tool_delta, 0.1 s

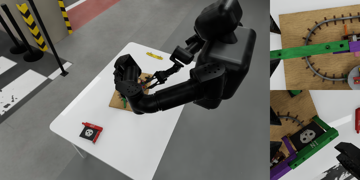R 85 914 780, -76 64 -10, -51 -49 71, 26. L -83 906 722, -1 99 11, 93 5 -37, 38. Camera 1082, 0 78 63, 100 0 0

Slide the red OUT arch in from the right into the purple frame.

R500500500500500500501 L476493497501497516502
